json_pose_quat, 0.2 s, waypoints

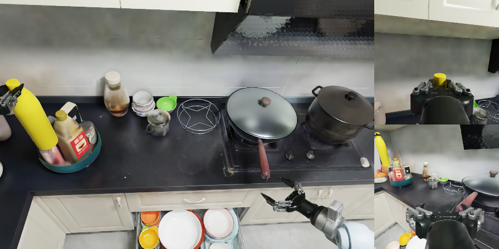R 408 -390 236, 76 55 -33, 58 -82 -2, 104. L 610 439 527, 97 -22 -10, -22 -98 0, 31. Camera 1 2 1070, 64 -10 -76, -6 -100 7
{"right": {"position": [0.408, -0.390, 0.236], "rotation": [0.183, -0.780, -0.243, -0.547], "gripper": 0.104}, "left": {"position": [0.610, 0.439, 0.527], "rotation": [0.074, 0.739, -0.080, 0.665], "gripper": 0.031}}

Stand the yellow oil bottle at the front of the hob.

{"right": {"position": [0.418, -0.369, 0.249], "rotation": [0.192, -0.771, -0.247, -0.554]}, "left": {"position": [0.596, 0.402, 0.532], "rotation": [0.096, 0.730, -0.108, 0.668], "gripper": 0.000}}
